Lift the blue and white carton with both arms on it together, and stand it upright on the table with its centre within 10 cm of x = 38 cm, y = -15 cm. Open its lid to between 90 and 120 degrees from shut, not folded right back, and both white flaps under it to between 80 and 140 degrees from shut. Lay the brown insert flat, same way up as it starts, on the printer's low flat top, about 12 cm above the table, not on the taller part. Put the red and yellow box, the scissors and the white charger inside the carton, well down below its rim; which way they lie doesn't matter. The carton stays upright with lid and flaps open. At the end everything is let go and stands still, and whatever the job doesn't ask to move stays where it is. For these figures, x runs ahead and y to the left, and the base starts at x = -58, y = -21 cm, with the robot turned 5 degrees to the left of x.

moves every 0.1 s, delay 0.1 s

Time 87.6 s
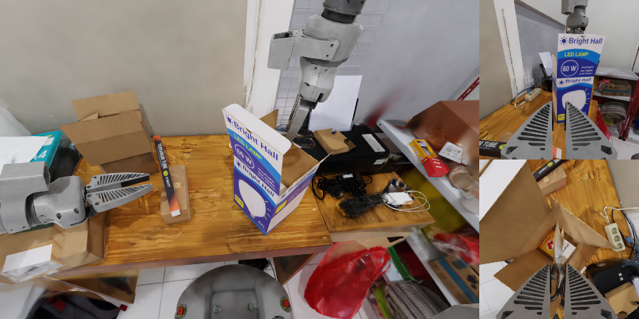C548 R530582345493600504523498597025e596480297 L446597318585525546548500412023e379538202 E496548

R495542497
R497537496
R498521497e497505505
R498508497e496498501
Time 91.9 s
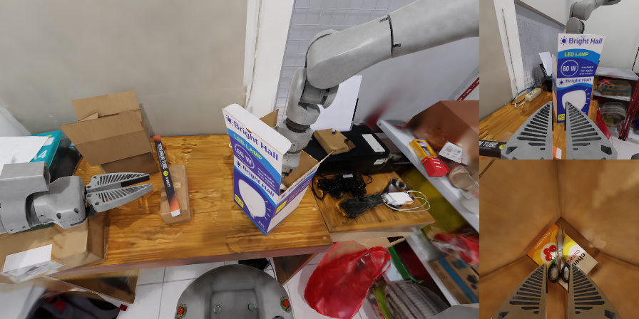C548 R529632343493600498514503599041e595508312 L446597318585525546548500412023e379538202 E496548

R499436502e505472488
R501438503
R504442505501501500500
R508446507
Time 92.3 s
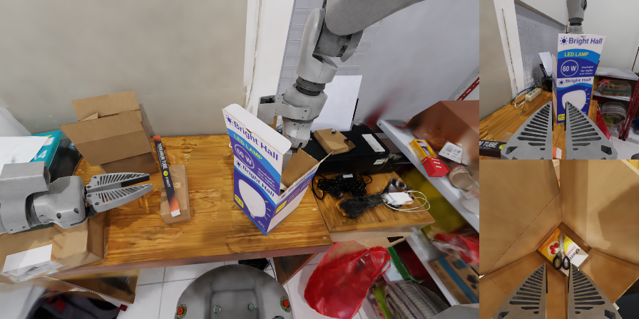C548 R529609343492600497515504599041e597497307 L446597318585525546548500412023e379538202 E496548

R526463514500505499506
R543479520498508498506
R557494522497511497509
R559499524497511498506
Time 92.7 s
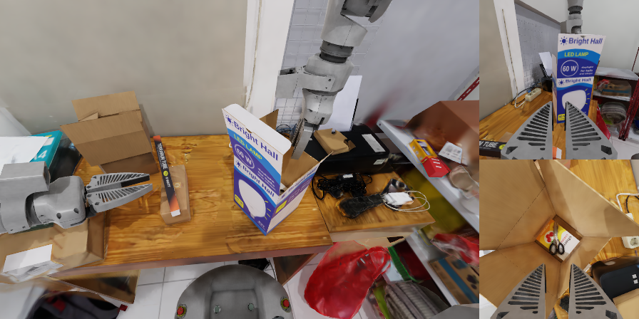C548 R542597348495600496522505597047e601492302 L446597318585525546548500412023e379538202 E496548

R561502524497511498509
R561502525497511499507
R561504523498510499508
R561506521498509498505
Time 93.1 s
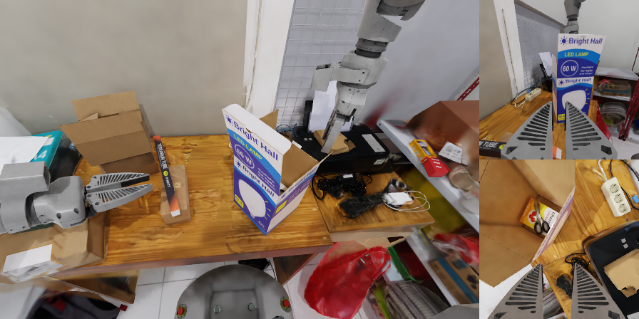C548 R571599358498600492538508592058e607494298 L446597318585525546548500412023e379538202 E496548

R560511515498506498506
R560517511498504498500
R558523504499500499500
R558527499500497499500
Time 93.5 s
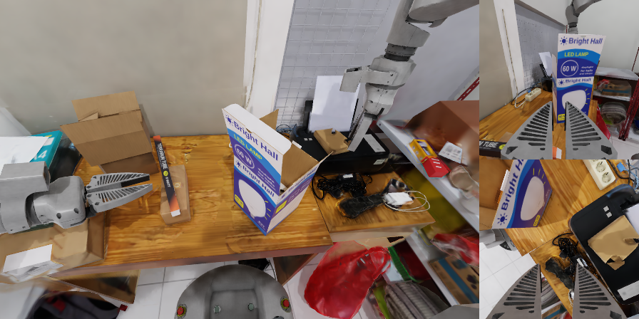C548 R592604363502600490543508590063e610498295 L446597318585525546548500412023e379538202 E496548

R555532493500493500500
R554535490501491500500
R554538487501489500500
R554539487502489500500
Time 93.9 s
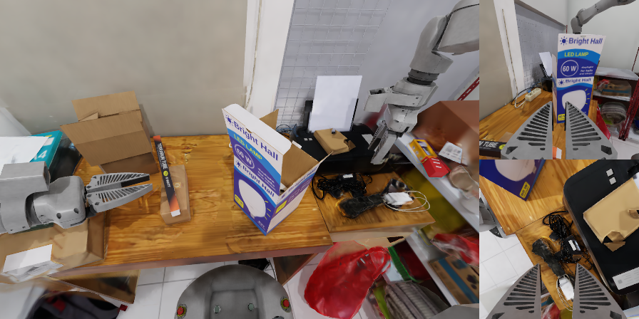C548 R616617361505600492533506594063e618506289 L446597318585525546548500412023e379538202 E496548

R553539487502488500500e518533475
R553540486502488500500e516536476
R552542482501489501500
R554542483502489500500
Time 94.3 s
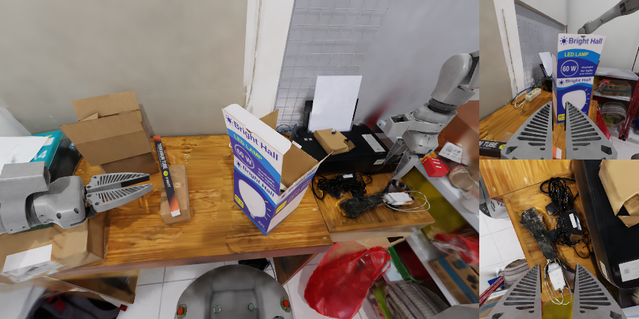C548 R638632357508600497516502599063e624517281 L446597318585525546548500412023e379538202 E496548

R555541483501489499500
R554541481500489499500
R543533485500491499500e498528502
R533526485500493499500e498525503
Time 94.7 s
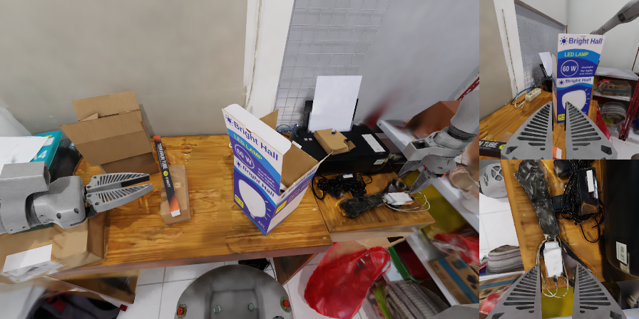C548 R659646353509600501501498600063e625527279 L447597318585525546548500412023e379538202 E496548

R518517486
R506507492
hold
R499500502
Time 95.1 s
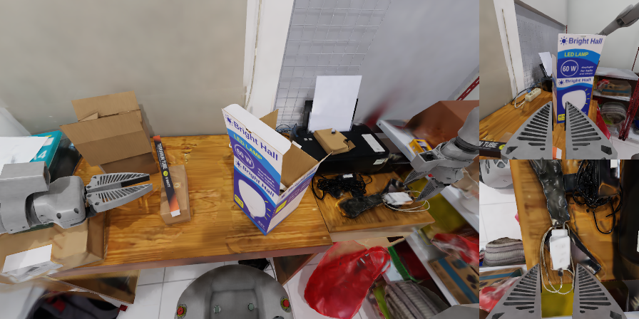C548 R666651349510600501497499600063e624532279 L446597318585525546548500412023e379538202 E496548

R499500502
R499499502
R499499501
hold
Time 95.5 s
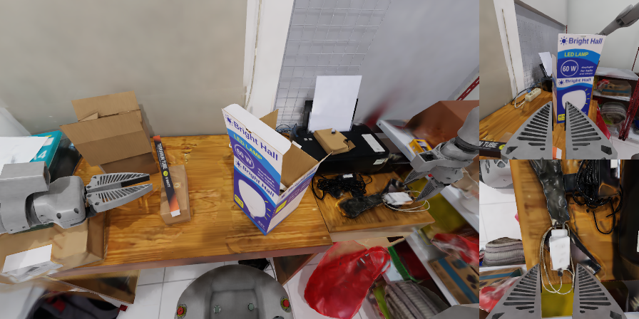C548 R665651350510600501496499600063e624533280 L446597318585525546548500412023e379538202 E496548

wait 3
R503509503
R506518504
R508525498
R507525495
R504521495
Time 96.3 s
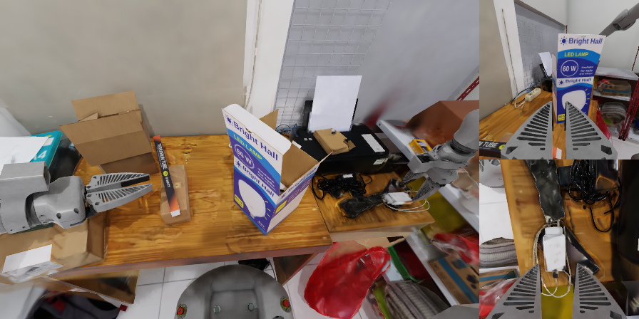C548 R667657352509600503497497600063e622538283 L446597318585525546548500412023e379538202 E496548

R502519494
R501517496
R500516497
R500511496499499500495
